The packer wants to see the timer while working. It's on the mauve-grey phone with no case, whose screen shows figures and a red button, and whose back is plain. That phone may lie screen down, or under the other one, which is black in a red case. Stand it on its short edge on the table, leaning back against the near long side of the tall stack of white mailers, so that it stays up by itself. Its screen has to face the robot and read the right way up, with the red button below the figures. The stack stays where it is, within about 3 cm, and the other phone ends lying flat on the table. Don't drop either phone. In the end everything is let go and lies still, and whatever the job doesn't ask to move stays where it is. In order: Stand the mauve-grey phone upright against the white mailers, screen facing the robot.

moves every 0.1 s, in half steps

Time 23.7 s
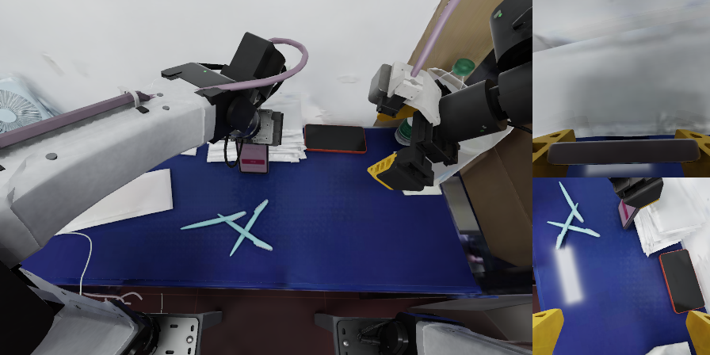C562 R543579305448583522531494595093 L493607334506585553599499490074

L488512498
L486516496
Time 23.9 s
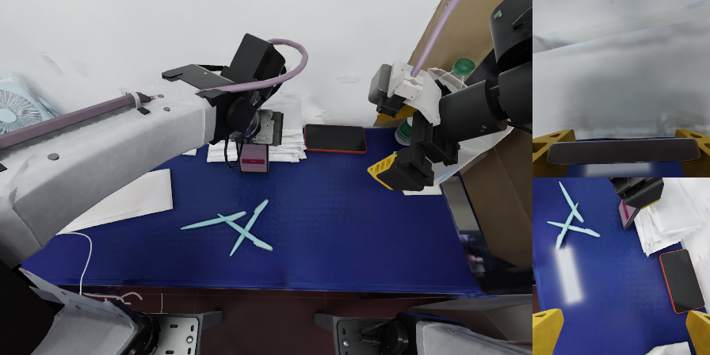C562 R543579305448583522531494595093 L494607334507584554599499490074

L500500500500500500490
L500500500
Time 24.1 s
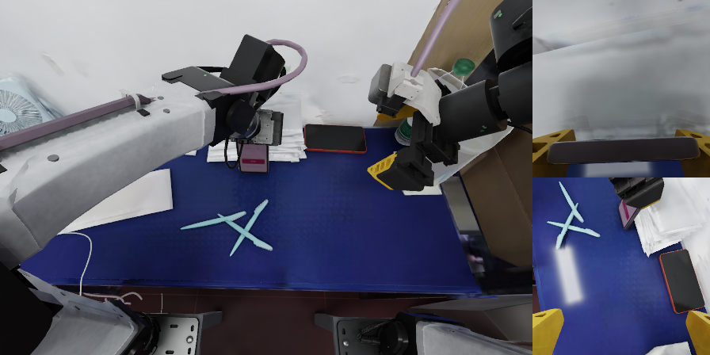C562 R543579305448583522531494595093 L494607335507584554599498490074

hold
hold
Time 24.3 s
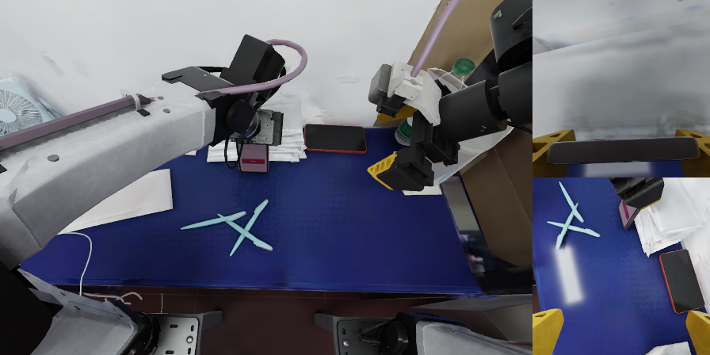C562 R543579305448583522531494595093 L494607335507584554599498490074

L500500500500500500520
L500500500500500500520
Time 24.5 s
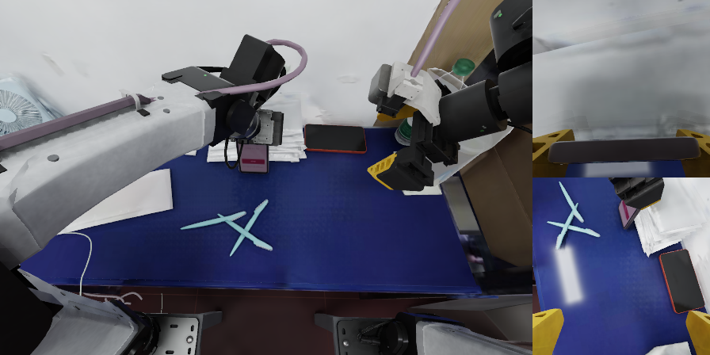C562 R543579305448583522531494595093 L494607335507584554599498490076

L500500500500500500518
hold
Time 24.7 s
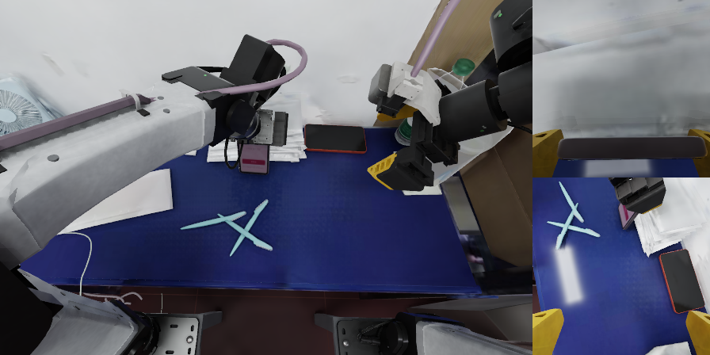C562 R543579305448583522531494595093 L494607335507584554599498490093

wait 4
L499496494
L498492486
L498482469
